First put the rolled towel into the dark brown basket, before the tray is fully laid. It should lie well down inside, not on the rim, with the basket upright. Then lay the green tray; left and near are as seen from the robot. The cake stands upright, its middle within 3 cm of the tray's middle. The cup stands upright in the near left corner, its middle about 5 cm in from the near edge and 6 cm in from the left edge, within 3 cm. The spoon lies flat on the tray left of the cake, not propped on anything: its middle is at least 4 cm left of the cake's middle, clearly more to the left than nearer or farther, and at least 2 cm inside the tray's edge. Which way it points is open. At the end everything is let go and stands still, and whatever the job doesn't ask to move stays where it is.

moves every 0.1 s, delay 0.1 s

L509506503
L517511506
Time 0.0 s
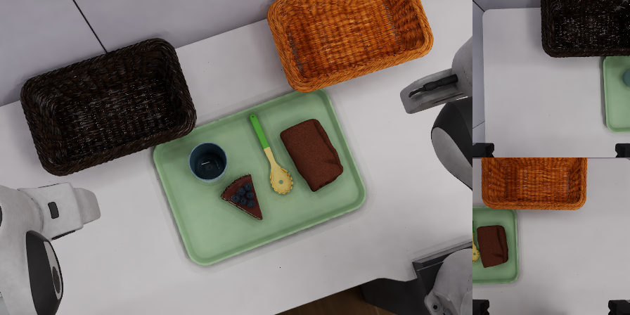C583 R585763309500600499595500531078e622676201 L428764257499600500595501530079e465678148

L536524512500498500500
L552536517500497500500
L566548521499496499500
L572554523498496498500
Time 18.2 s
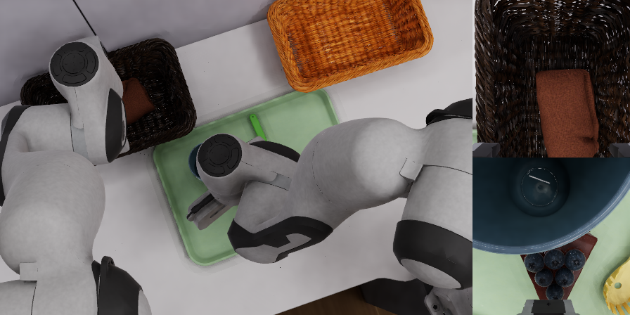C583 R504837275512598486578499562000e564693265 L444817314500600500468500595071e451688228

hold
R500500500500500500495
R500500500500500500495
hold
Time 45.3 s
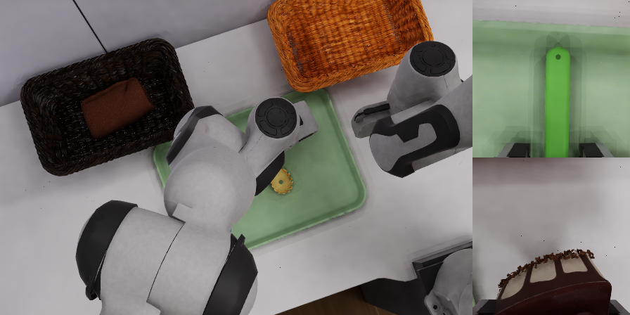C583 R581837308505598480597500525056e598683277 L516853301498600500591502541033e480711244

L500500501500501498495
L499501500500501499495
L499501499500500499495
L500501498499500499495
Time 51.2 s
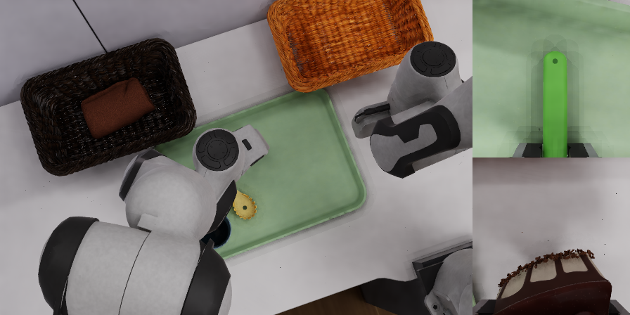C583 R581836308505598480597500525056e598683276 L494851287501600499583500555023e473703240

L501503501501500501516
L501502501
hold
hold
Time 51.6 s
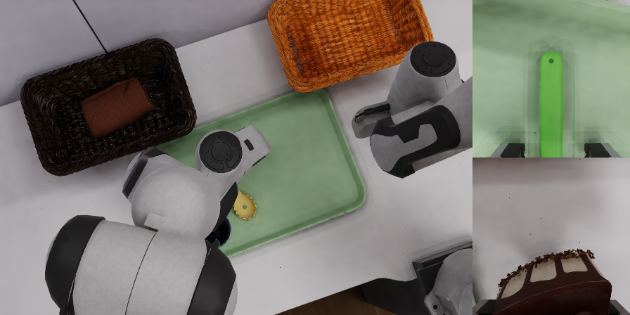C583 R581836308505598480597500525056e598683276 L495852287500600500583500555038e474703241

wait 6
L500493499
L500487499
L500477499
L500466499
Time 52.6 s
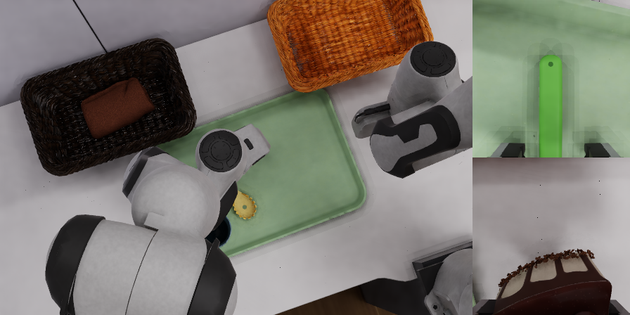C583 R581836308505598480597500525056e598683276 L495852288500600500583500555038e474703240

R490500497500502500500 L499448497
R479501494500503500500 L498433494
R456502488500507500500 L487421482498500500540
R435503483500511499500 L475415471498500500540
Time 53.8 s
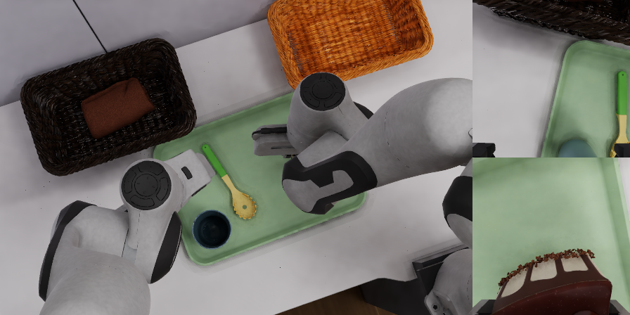C583 R528835293500598481600501502056e577688271 L466815268499600500583501556077e457674200

R443536485498512499500 L479483469
R458540490498510499500 L489488478
R475539496499508499500 L495492484
R486535500499507499500 L497495486
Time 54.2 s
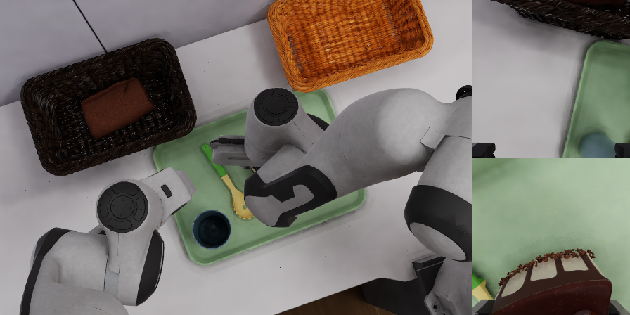C583 R515840289498598479600501496056e569693272 L461812263498600501583501556077e456672191

R492527501500506499500 L498496489
R494520501501505500500 L498496493
R494514500501505500500 L499496496
R494512499501505500500 L500497499
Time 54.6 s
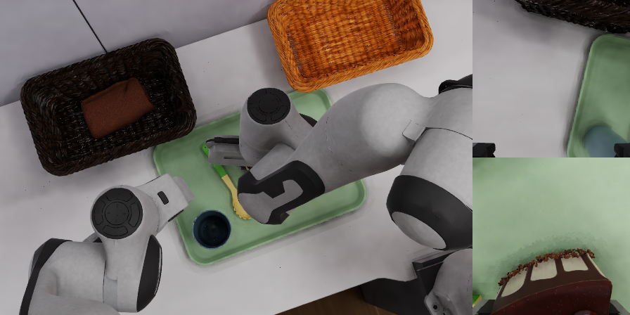C583 R513845290499598478600500494056e566698275 L461811260500600500583500555077e456672188

R495511498501505500500
R495511498501504500500
R496511498501503500521 L501502501
R497509498501502500521 L500502501
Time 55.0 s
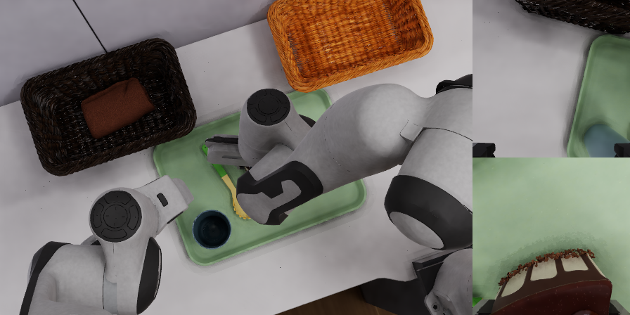C583 R512846289498598479600500492060e565699275 L461810260500600500583500555077e456672186

R498506499501502500514 L500502501
R499503500 L500502501
L500502501
R500498501 L500502501
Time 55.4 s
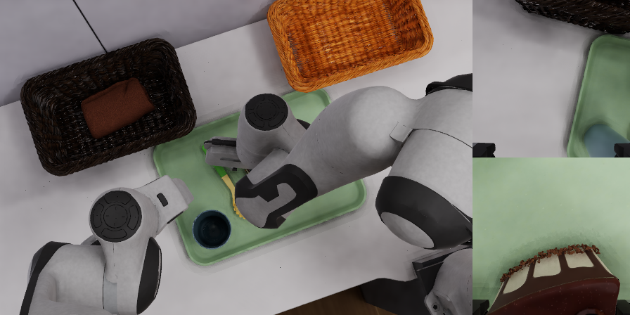C583 R512849289498598479599500490078e563701275 L460810260500600500583500555077e456672186

R501497501 L500502501
R501497500 L500502501
R501497500 L500502501
R501497500 L500502501
R501497500 L500502501
R501497500 L500502501
R501497500 L500502501
R501497500 L500502501
R501497500 L500502501
R502498499 L500502502
R502498499 L500501502
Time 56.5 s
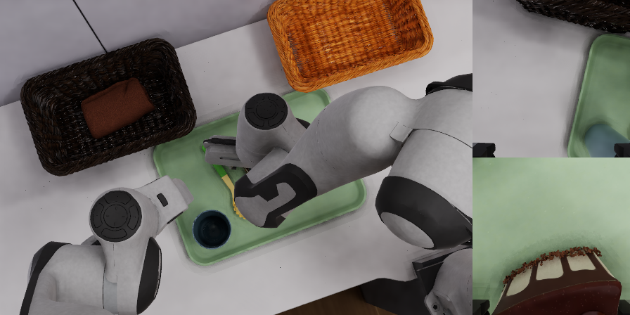C583 R511848289497598480599500490078e563701275 L460811260500600500583500555077e456672187

R502499499 L500500502
R503499498 L500500503
R503499498 L500499503
R503500498 L500500503
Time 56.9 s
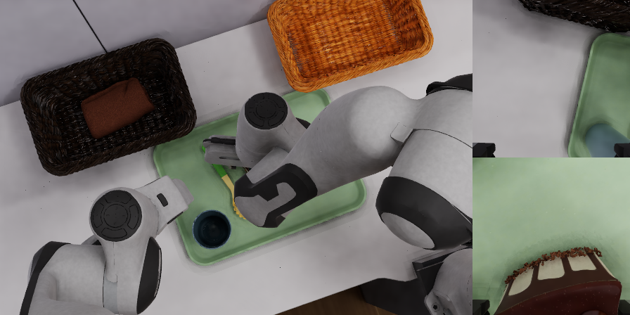C583 R511848289497598480599501490078e563700275 L460811260500600500583500555077e456672187

R502499499 L500500502
hold
hold
hold
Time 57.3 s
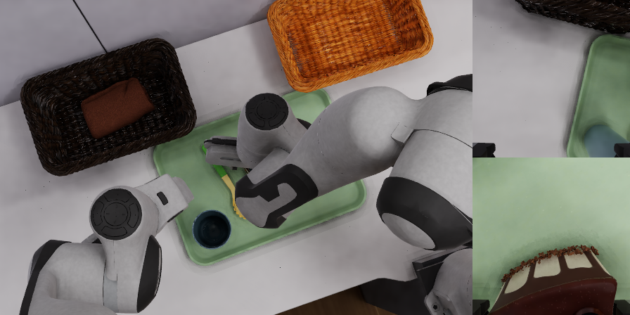C583 R512848289498598480599500490078e564700274 L461811260500600500583500555077e456672187

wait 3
R500495500
R500490500
R500481500
R500473500502500500500
R501460500504500500500
R501450499506500499500
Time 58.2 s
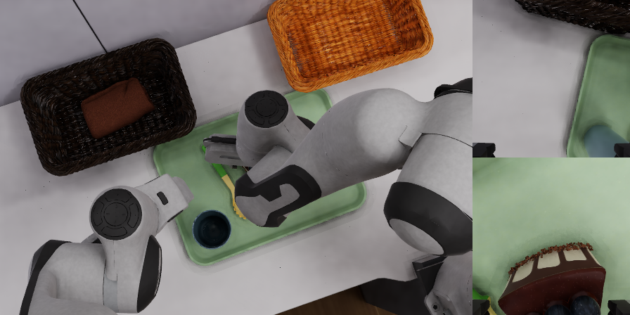C583 R512843290498598480600500490078e566696272 L461811260500600500583500556077e456672188

R501436498509500499500
R501426497512500498500
R502426497514500498500
R503430496514500498500
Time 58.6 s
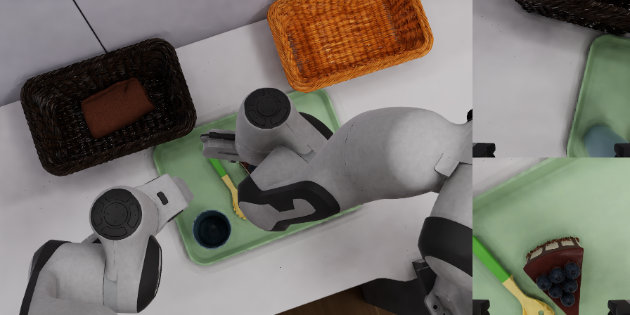C583 R511824290498599488599501490078e574685261 L461811260500600500583500556077e456672188

R504445496512500498500
R504459497509499498500
R503477499506499499500
R502491501504499499500
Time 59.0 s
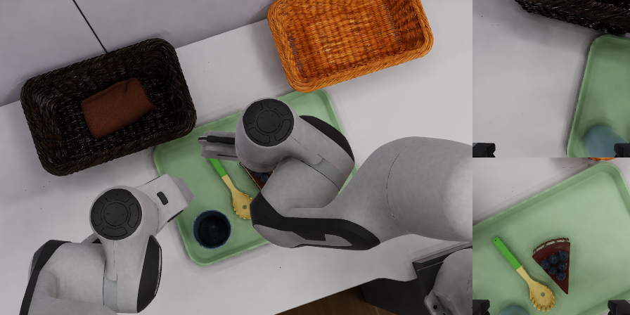C583 R512809289499600497599501490078e583676251 L461811260500600500583500556077e456672188

R500500502503500499500
R499503501503500499500
R498503501503500499500
R497503501503499499500
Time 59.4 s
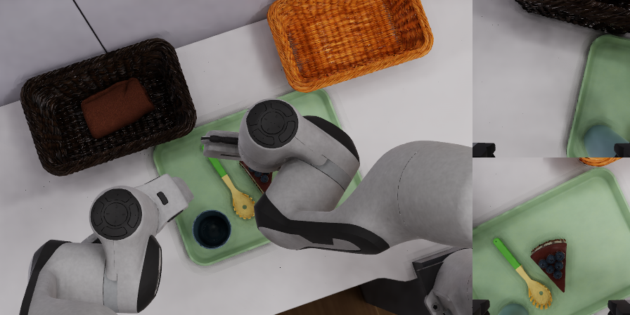C583 R513807289499600498599501490078e585675249 L461811260500600500583500556077e456672188

R496503501
R496503501
R497503501
R497502502
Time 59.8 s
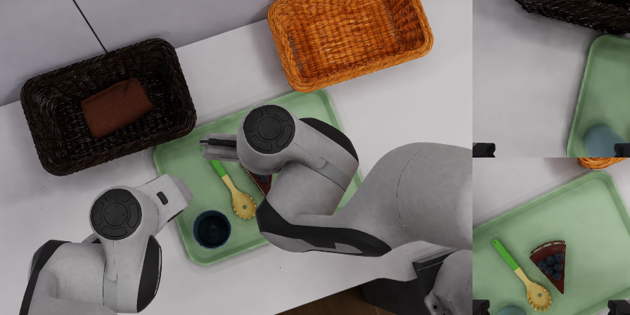C583 R512807289500600500600500490078e585675249 L460811260500600500583500556077e456672188

R497503502
R498503502
R498503501
R498502501
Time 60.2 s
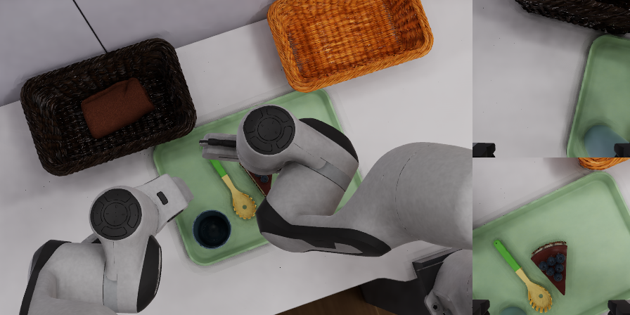C583 R512808289500600500600500490078e584675249 L460811260500600500583500556077e456672188

R498500501
R498499501
R498499501
R499499501
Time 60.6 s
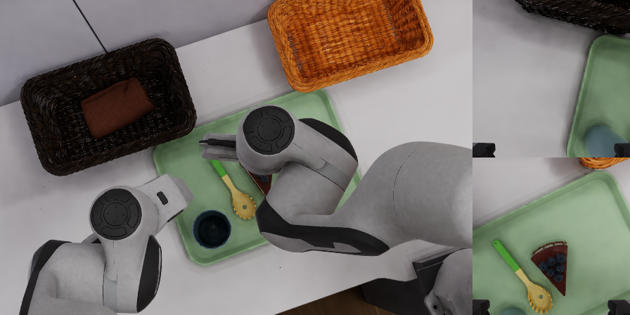C583 R512808290500600500600500490078e584676249 L460811260500600500583500556077e456672188

hold
hold
hold
hold
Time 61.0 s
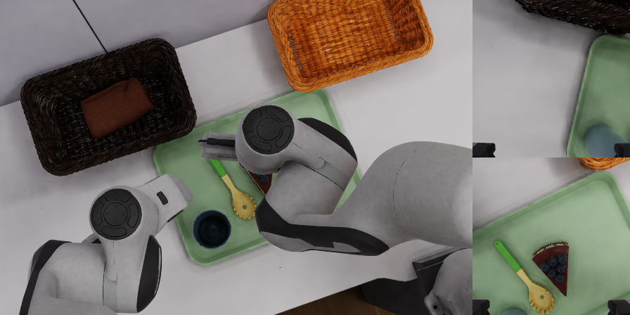C583 R512808290500600500600500490078e584676249 L460811260500600500583500556077e456672188

hold
hold
hold
hold
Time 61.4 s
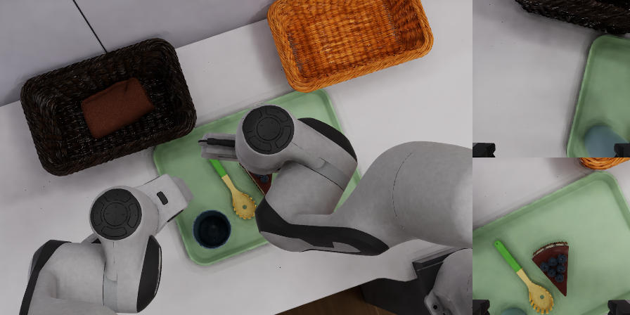C583 R512808290500600500600500490078e584676249 L460811260500600500583500556077e456672188

hold
hold
hold
hold
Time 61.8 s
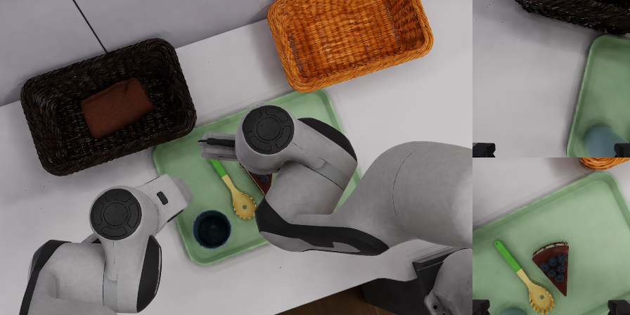C583 R512808290500600500600500490078e584676249 L460811260500600500583500556077e456672188

done
